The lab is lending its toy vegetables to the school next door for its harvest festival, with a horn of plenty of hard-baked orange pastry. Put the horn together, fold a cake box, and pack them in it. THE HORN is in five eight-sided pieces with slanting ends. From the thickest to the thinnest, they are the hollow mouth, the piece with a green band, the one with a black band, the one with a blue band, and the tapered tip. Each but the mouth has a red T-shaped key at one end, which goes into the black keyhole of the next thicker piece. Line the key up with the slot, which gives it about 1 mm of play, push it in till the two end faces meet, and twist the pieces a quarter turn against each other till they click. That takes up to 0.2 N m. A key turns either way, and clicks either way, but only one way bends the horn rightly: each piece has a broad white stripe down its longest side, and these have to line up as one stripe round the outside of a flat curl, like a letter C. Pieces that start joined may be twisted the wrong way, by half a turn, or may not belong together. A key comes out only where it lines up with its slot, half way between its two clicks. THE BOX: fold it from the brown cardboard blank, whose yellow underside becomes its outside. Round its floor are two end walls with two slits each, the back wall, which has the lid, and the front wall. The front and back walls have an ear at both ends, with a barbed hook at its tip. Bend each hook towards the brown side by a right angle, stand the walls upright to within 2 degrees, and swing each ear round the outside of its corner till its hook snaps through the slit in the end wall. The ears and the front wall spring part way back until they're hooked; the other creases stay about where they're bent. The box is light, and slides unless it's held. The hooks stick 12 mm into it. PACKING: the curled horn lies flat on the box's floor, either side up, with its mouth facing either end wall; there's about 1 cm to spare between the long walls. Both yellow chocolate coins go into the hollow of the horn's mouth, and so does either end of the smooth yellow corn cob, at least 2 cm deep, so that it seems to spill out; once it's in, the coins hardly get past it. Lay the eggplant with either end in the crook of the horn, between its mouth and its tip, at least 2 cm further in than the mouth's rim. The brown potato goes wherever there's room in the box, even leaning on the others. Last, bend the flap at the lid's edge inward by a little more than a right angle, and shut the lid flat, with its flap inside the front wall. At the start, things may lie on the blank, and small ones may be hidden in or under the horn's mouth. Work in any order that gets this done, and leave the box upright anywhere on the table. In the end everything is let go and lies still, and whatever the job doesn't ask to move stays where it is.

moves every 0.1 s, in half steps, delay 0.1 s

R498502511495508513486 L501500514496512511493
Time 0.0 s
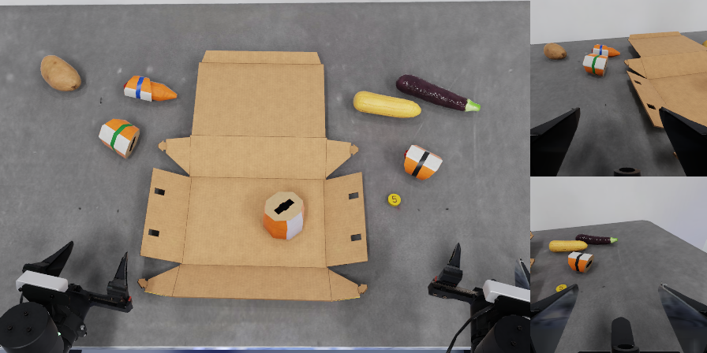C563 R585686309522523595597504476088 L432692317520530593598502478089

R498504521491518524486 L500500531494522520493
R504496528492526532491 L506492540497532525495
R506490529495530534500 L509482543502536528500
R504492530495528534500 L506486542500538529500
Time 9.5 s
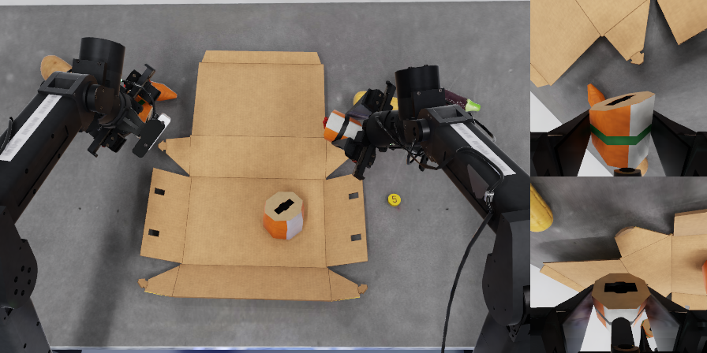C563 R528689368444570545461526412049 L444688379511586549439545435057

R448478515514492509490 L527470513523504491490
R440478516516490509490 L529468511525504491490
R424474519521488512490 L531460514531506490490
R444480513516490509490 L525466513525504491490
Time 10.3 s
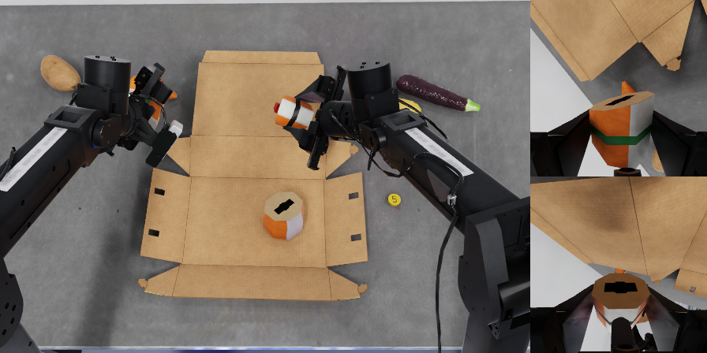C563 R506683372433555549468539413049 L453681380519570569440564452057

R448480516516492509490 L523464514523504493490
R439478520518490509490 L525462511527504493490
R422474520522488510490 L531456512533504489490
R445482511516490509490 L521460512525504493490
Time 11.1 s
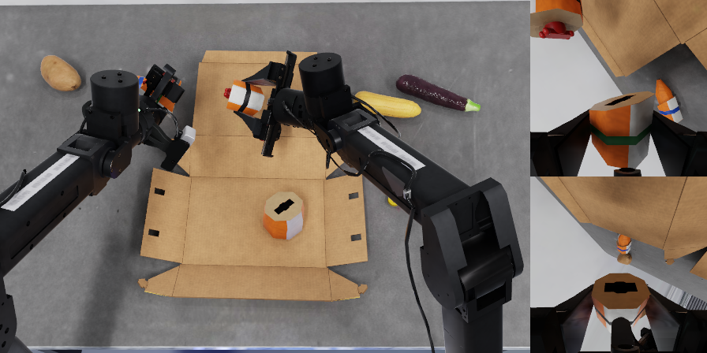C563 R484677377423539550473551419049 L460673382526549583443577472057

R471490508511496506490 L522456510527502493490
R491494506507498503490 L524456509529504492490
R499496506 L524456509529504492490
R499498504 L520458508525504493490
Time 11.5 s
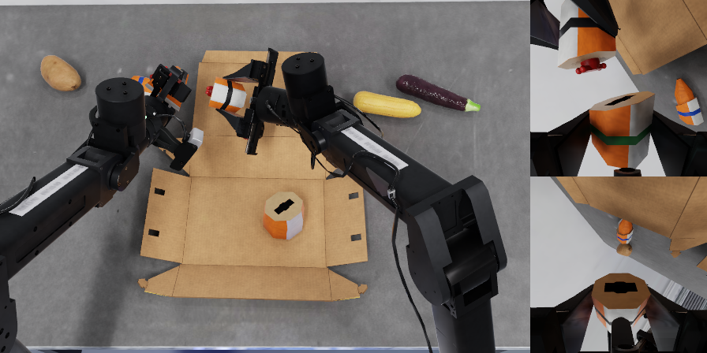C563 R481676377421536550474554420049 L463669383528538588445582482057

R493498505 L511468506517502495490
R487498505 L507478505512502498490
R484498503 L505484503508502498490
R482498502 L505486503
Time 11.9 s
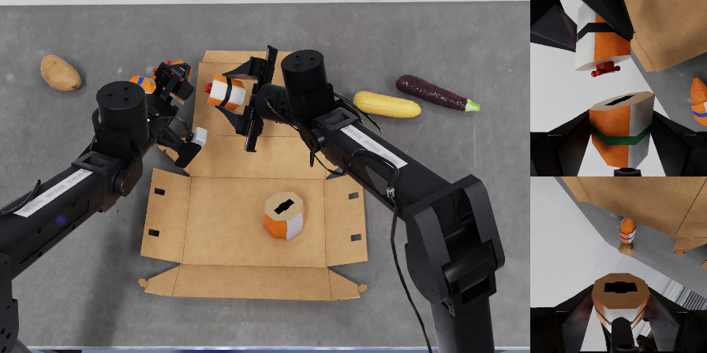C563 R480675378421535550474555420049 L465666384530531590447584489057

R482498502 L505486503
R488500502 L505484503
R495500503 L504486501
L502490502
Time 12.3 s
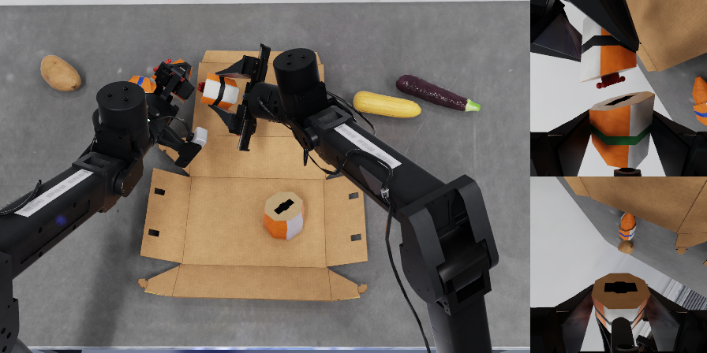C563 R477674378421535550474555420049 L465665384530530591447584490057

L502492500
L502494500
hold
hold
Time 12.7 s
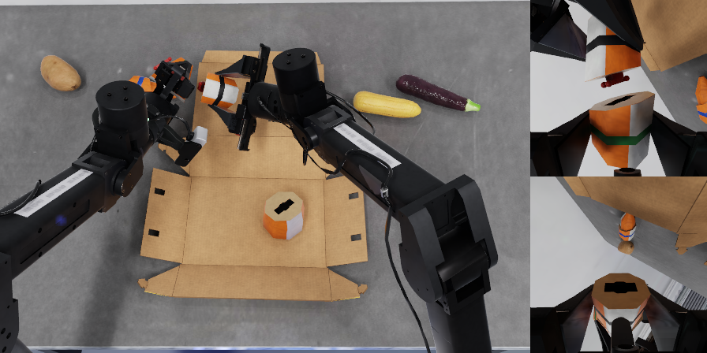C563 R477674378421535550474555420049 L465665384530529591447584491057

hold
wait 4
R496498499498500502490
R489496496
R485492495496500503490
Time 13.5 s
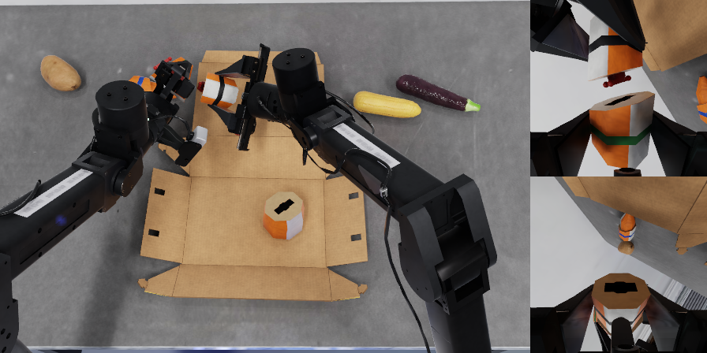C563 R477675379421535550474554420049 L465664384531529591447584491057

R483492495
R491498498
R498504498
R500504498
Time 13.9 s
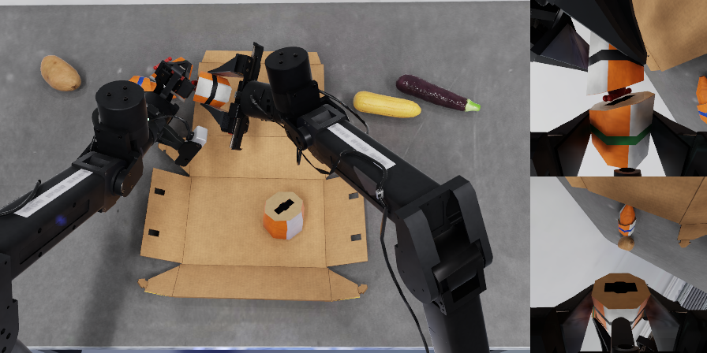C563 R474673378420534549473553420049 L465664384531529591447584491057

hold
hold
R496500501
R492498502
R488498500
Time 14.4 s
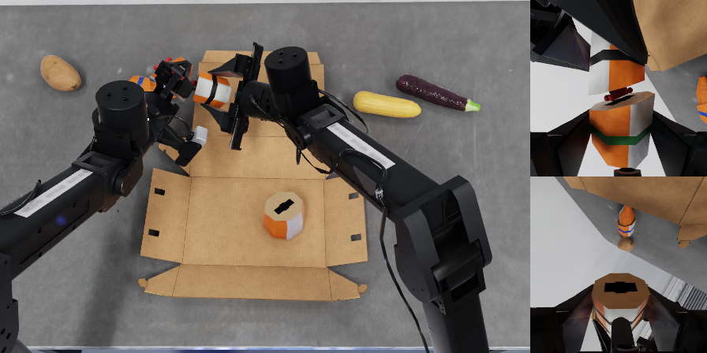C563 R474673378420535550473553420049 L465664384531529591447584491057

R485500499
R484498499
R484496501
R487496498 L506500499
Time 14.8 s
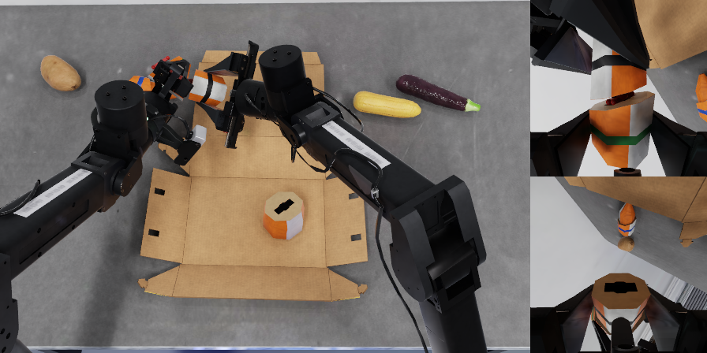C563 R472673379421535550473553419049 L464664385529529591447584490057

R493498497 L508502498
R493498497 L507502496
R493498497 L507502496
R493498497 L508502498
R495498497 L508502498
R495498497 L507502496
R495498497 L507500496
R495498497 L507502496
R496498499 L508500498
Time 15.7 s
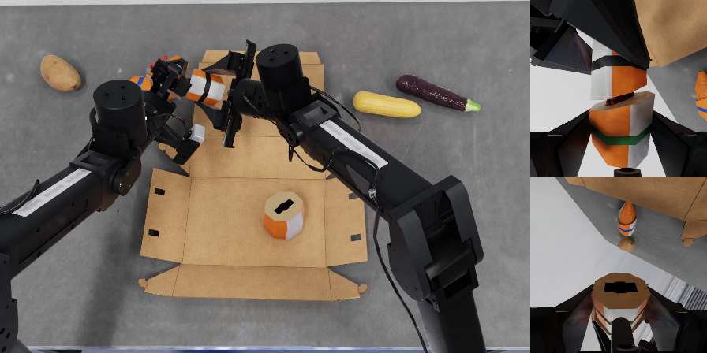C563 R472673379421536550473553419049 L464664385528529591447584490057

R498498498 L508500498
R504500497 L507500496
R509502496 L507502496
R509502496 L508500498
R514500497 L506496499
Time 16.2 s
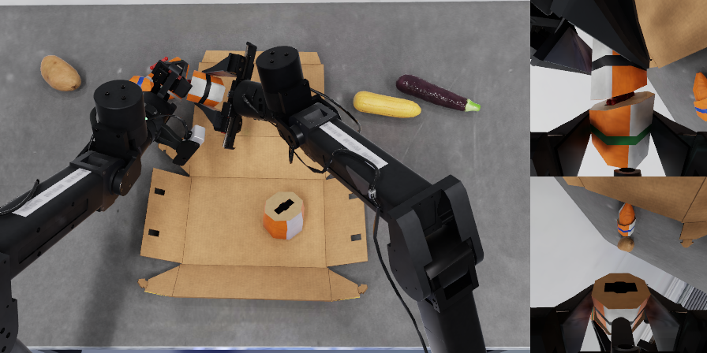C563 R472674379421535550473553419049 L464665385529530591446584489057

R518500498 L504494499
R518500498 L500494500
R512498500 L496494503
R510500500 L493496504
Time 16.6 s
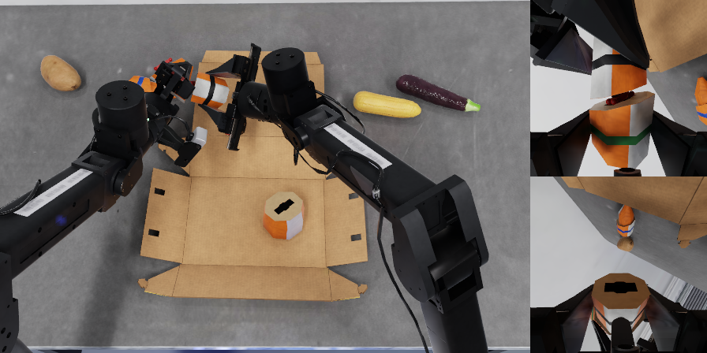C563 R473674378420534549473552419049 L466665384531530590447584491057

R508500500 L493496504
R508500500 L495496503
R508502500 L492498502
R508502500 L492498502
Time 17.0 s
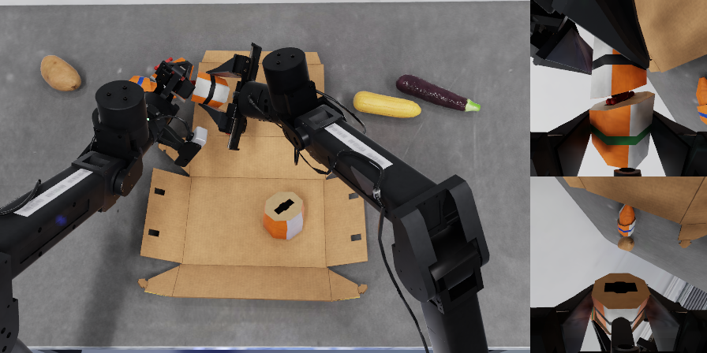C563 R474673378420534550473553420049 L466665384532529590447584491057

R506502499 L493498504
R506504501 L493500504
R504504501 L491502504
L491500504
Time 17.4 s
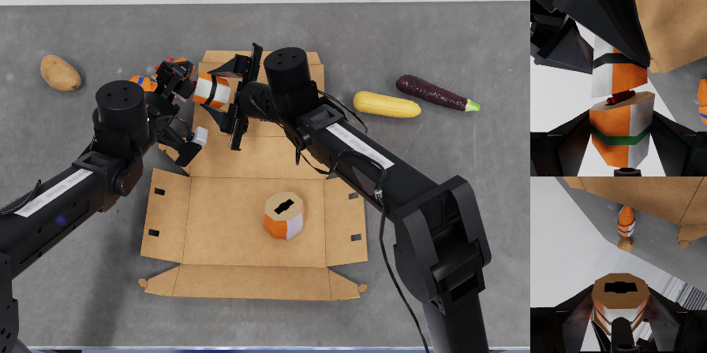C563 R474674378421536549473552419049 L467664384533528590447585493057

L490504502498494502490
R500496502 L488506502496494503490
R500496502 L488508502496494503490
L492506502
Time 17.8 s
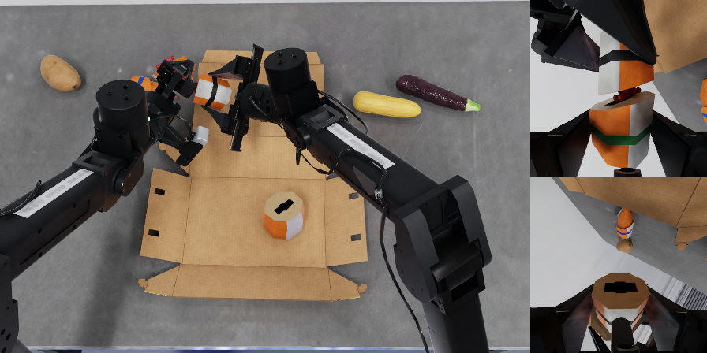C563 R474674378421536549473552419049 L467664384532529590447585492057

L494504501
L496502501
hold
hold
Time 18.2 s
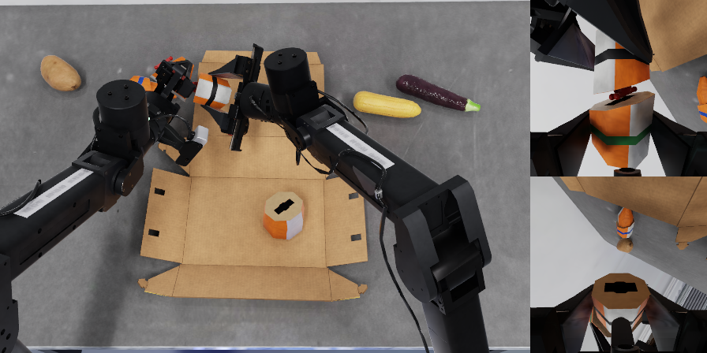C563 R474674378421535549473553419049 L466664384531530590447584491057

hold
hold
R500496498500500502490
R500494498501498504490
R500494498
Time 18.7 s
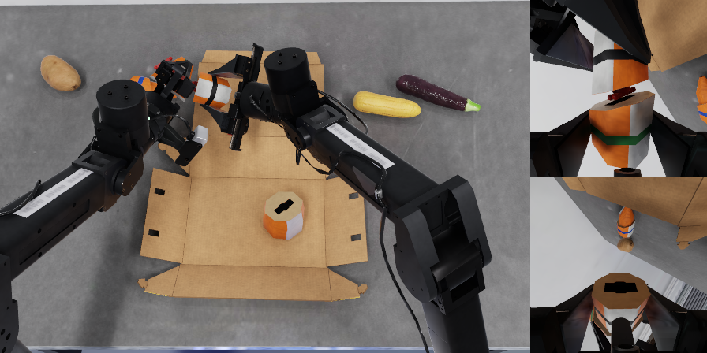C563 R474674378420534549473553420049 L466664384531530591447584491057

R500496498
hold
hold
hold
hold
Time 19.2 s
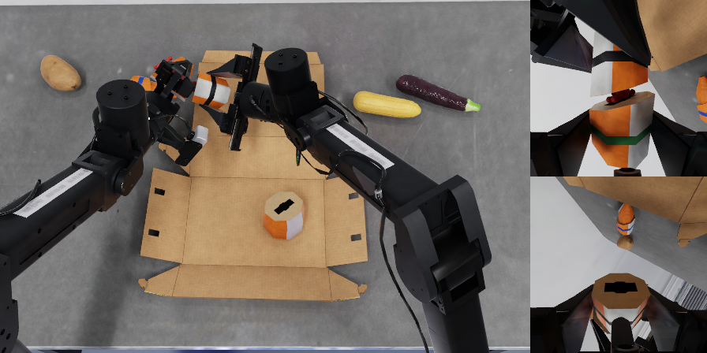C563 R474673378419534549473553419049 L466664384530530591447584491057

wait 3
R502496502
R504494501500502498490
R504496501
R502498502
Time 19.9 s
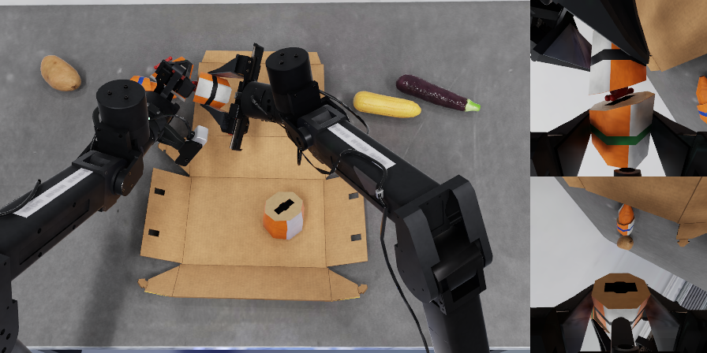C563 R474673378419534549473552419049 L466664384530530591447584491057

hold
hold
hold
R500504502
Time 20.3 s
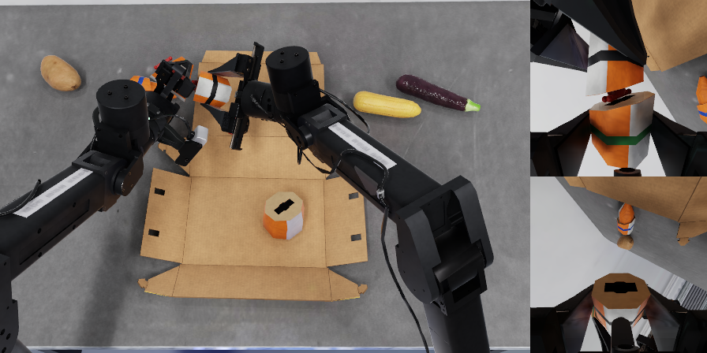C563 R474673378420534549473552419049 L466664384530530591447584490057

R501506504
R500504502
R500504502
R500506502
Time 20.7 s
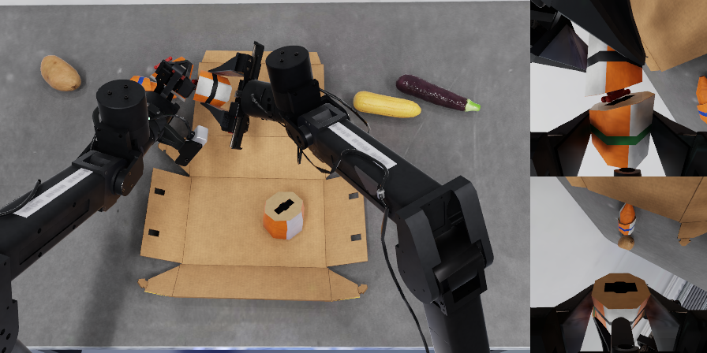C563 R475672378420534549473553419049 L466664384530530591447584490057

R500506502
R500506502
R500506500
R500506500
R500504500
R500504500
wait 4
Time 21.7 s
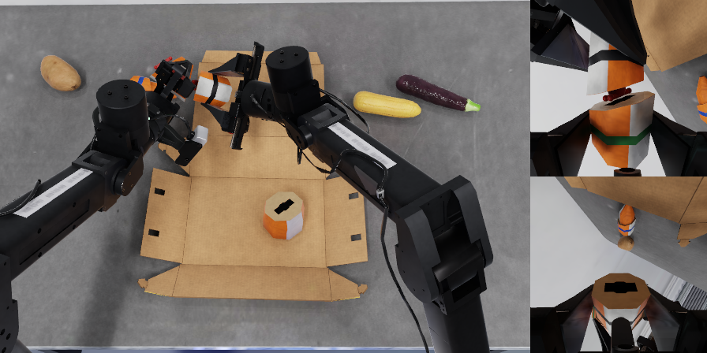C563 R475673378420534549473552419049 L466664384530530591447584490057

hold
R496500501502498498490
R494500501
R494498501
R496498501
R496498499
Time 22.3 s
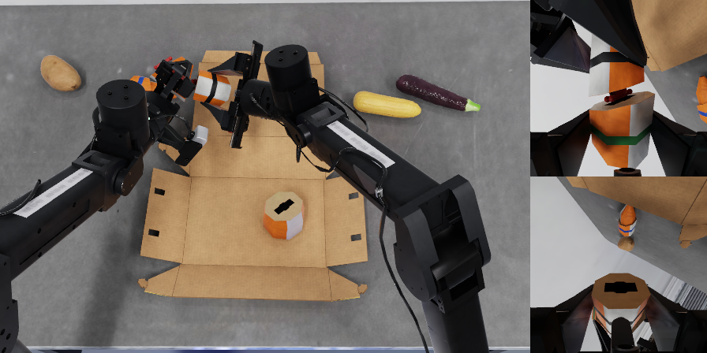C563 R474673379420535549474554420049 L466664384530530591447584490057

R497498496
R497500495
R497500495
R495500495
R495498497
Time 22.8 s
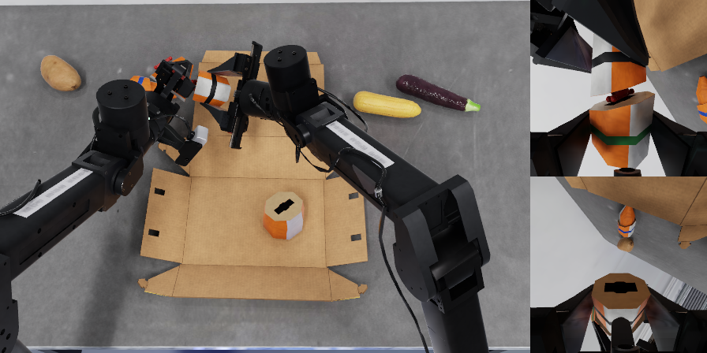C563 R474673378420535549474553419049 L466664384530530591447584490057

R496498499
R498498500
R498498500
R496498503
R496496503
R498496500
R500494498
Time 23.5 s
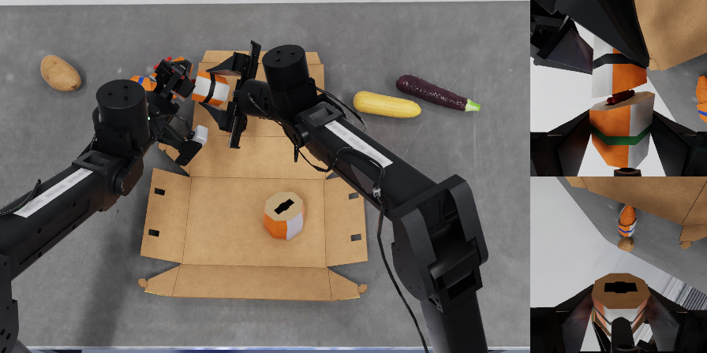C563 R473673379420535549474554420049 L465664384530530591447584490057

R497494496
R497494496
R497494496
R497496496
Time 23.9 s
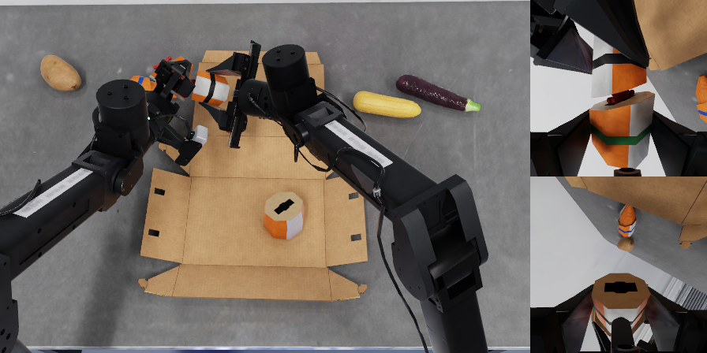C563 R473673379420535549474553420049 L465664384530530591447584490057

R497496495
R497498496
R496498499
R496496499
R494494499
R494494499
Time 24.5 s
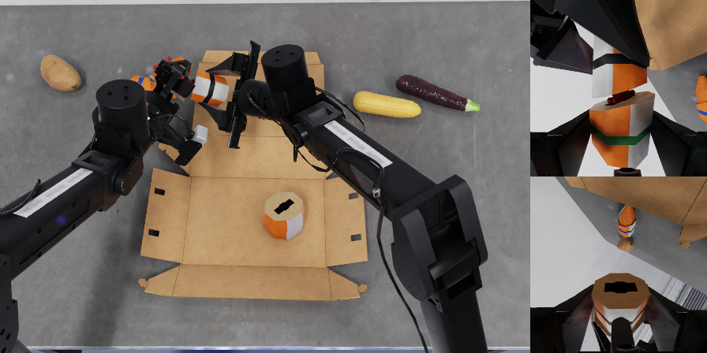C563 R473673379420535549474553420049 L465664384530530591447584490057

R494496499
R496498499
R496498499
R496498499
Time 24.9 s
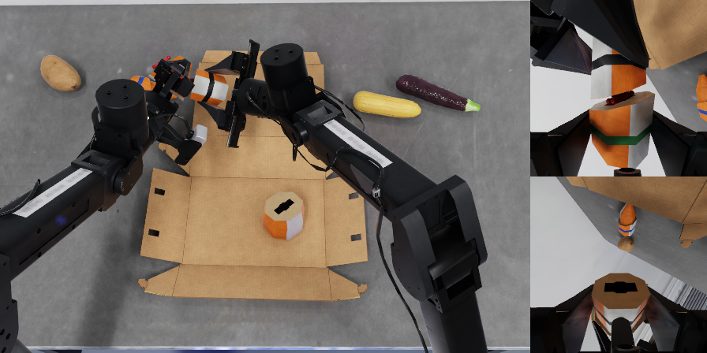C563 R473673379421536549474553419049 L465664384529529591447584490057

R496498499
R496498499
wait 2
L504502499
L504502499
hold
R504500497
R510502498
R516504497
R514502497
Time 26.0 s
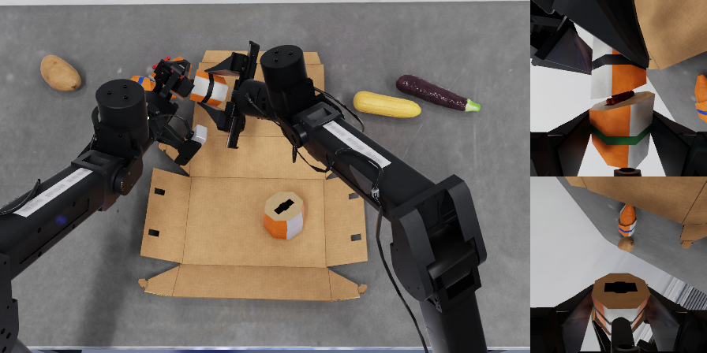C563 R473674379420535549474553420049 L465665384530530591447584490057

R510498498
R508494498 L494496501
R506494499 L494498501
R506494499 L494498501
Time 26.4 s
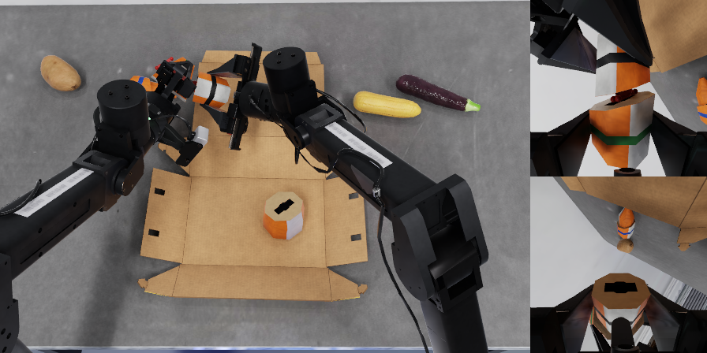C563 R474674379420535549474553419049 L466664384531530590447584491057

R506494499 L494500501
R504498497 L494502501
L494502501
L496502501
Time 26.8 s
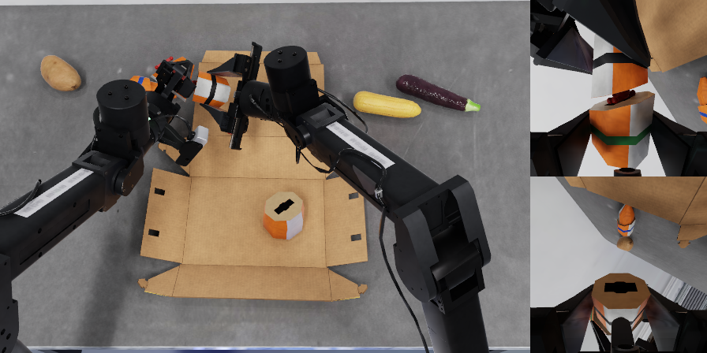C563 R474673378420535549474553419049 L466664384531529590447584491057

hold
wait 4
R500498502
R500494502498502502490
R499494504
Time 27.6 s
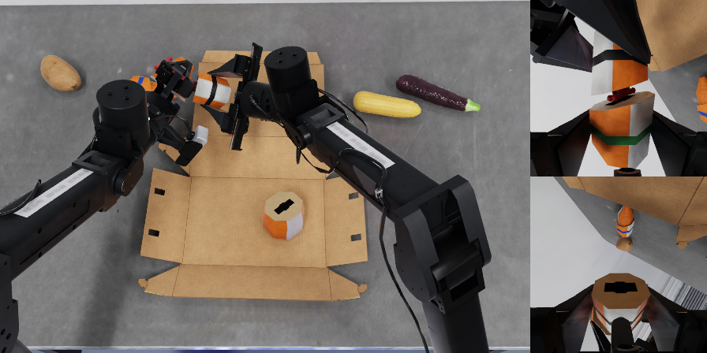C563 R474674378420535548474553419049 L466664384530529591447584491057

R497492505
R498492502
hold
R498500498
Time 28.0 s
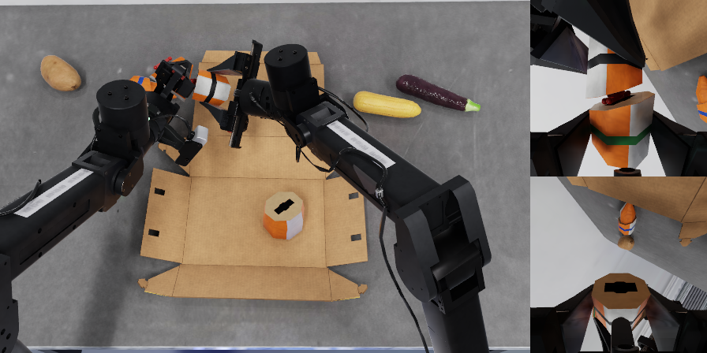C563 R474672378420534549474553419049 L465664384530529591447584490057

R497500496
R497502496
R497500496
R498500498
R496498501
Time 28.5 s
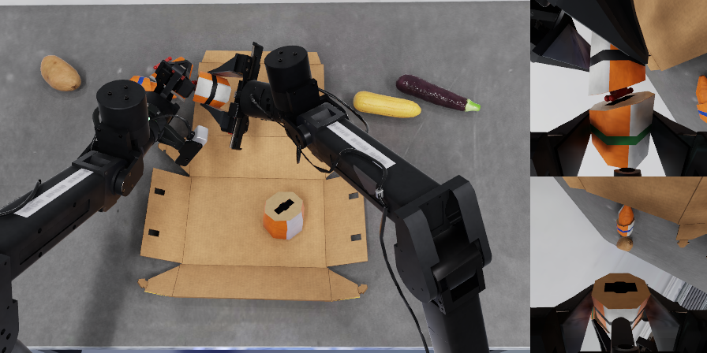C563 R474673378420535549474552419049 L465664384530529591447584490057

R496498503
R496498503
R495498505
R495498505
R497502507
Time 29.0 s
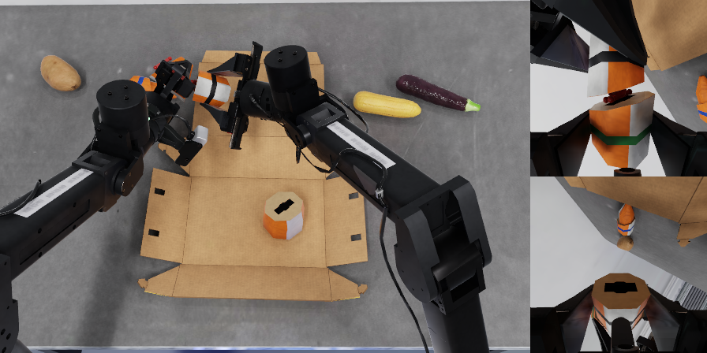C563 R474672378420534549473553419049 L465664384530529591447584490057

R497504507
R497504505
R496504503
R498504502
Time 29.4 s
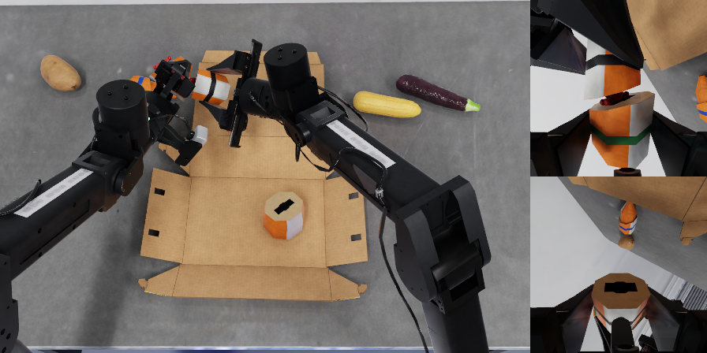C563 R474672378420534549473553419049 L465664384530529591447584490057

R498502500
R496502499
R496502499
R498504498
R498504498
R496504499
R494500499
R494500501
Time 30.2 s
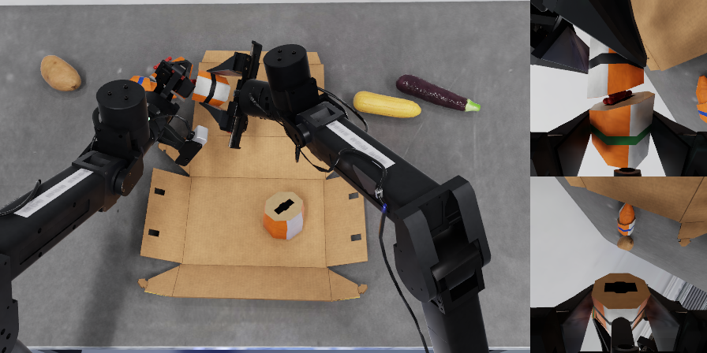C563 R474673378420535549474552419049 L465664384530529591447584490057

R497500505
R495500505
R493498504
R495500503
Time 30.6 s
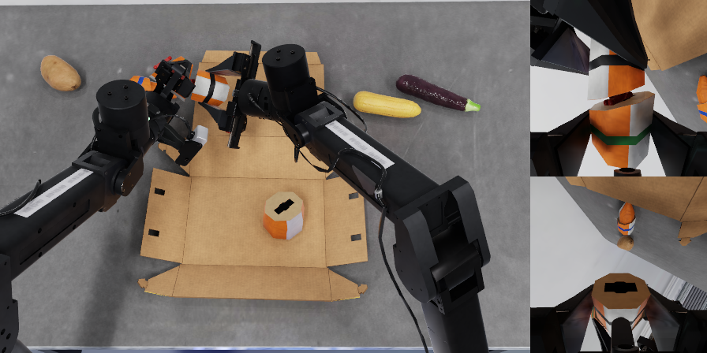C563 R473672378420535549474552419049 L465664384530529591447584491057

R495500503
R495500503
R495500503
R495500503
R496500503
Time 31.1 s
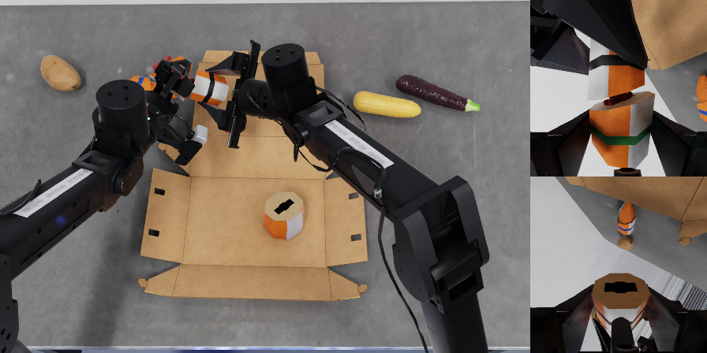C563 R473672378420535549474552419049 L465664384529529591447584490057

hold
hold
hold
hold
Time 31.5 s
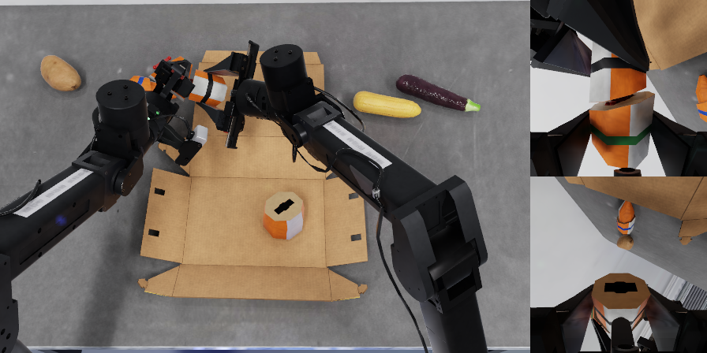C563 R472672378420535549473552419049 L466664384530529591447584490057

hold
hold
R496498501
R492498502
R492496502
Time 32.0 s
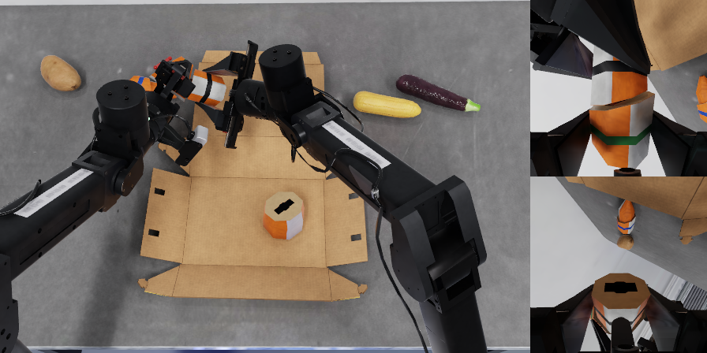C563 R472672378420535549473552419049 L465664384530529591447584490057

R492496502
R496496501
R498496500
hold
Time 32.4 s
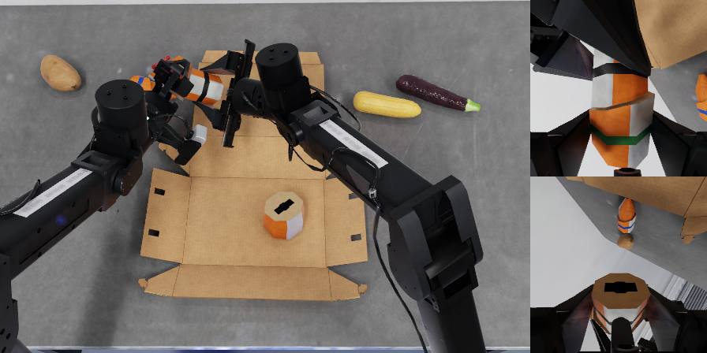C563 R471672379420535549473552419049 L465664384530529591447584490057

hold
hold
R501496504516506497490 L500502500486496501490
R503496505530510496490 L498504500472492504490
R504492507540514494490 L496506501462488504490
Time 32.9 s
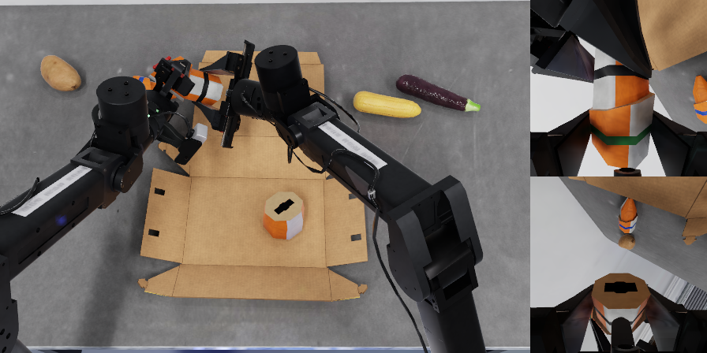C563 R471672379421531553472558424049 L465665385528537589446582482057

R505490507542514494490 L498506500462488504490
R505492505542514494490 L498508498462486504490
R503492504541514492490 L495510497460486506490
R502490502541514492490 L495508497460486506490
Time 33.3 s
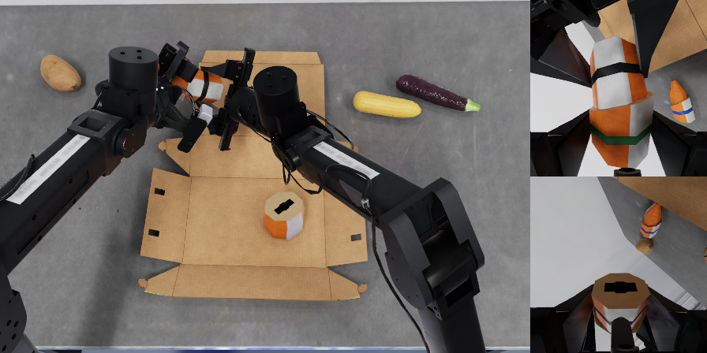C563 R471671380427519566468576443049 L465667385520559578445573459057

R502490502541514492490 L495508497460486504490
R502492500541512492490 L495510495460486504490
R500494498541512492490 L493512493460484506490
R497496496541510492490 L492516491458484506490
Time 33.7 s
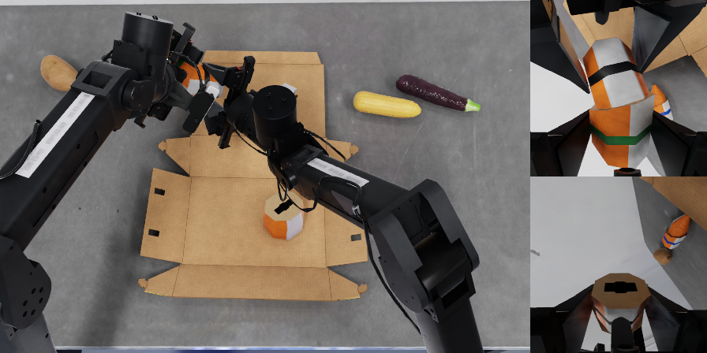C563 R473669381434503575467589467049 L465667385513576563446559440057

R497496496541510492490 L490516492458484506490
R495498495527506495490 L492512491472488504490
R492500491513500495490 L492512491486492501490
R495500493 L495506495496496499490
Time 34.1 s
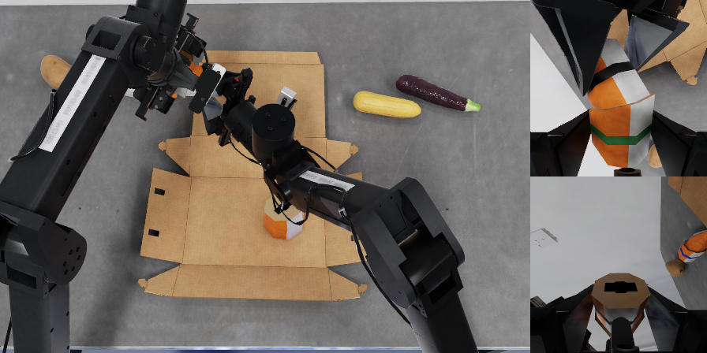C563 R473669381438492578468593484049 L464669384508586550448547428057

R497500496 L500506498
R497500496 L500506500
R497500496 L500504500
L500504498
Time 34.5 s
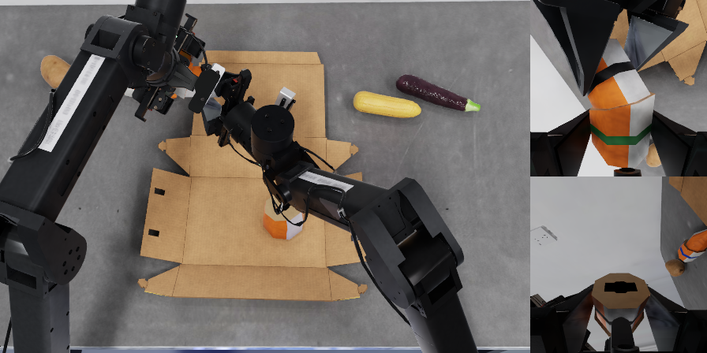C563 R472669381437492578469594485049 L464669384508586550449546428057

L500504500
hold
hold
hold
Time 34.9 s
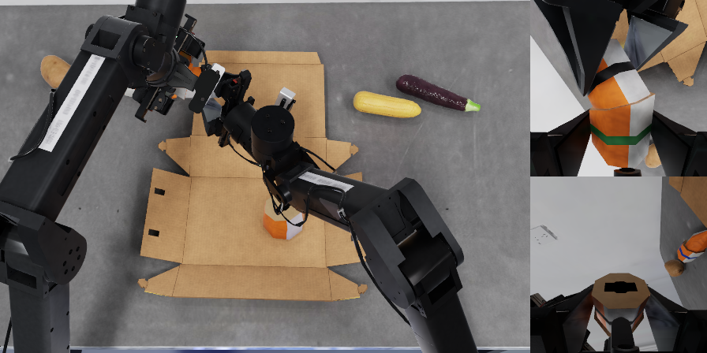C563 R472669381437492578470594485049 L464669384508587549449546427057

hold
L500502500500500500520
L500500500500500500520
L498500500500500502517
R503504504 L495496503
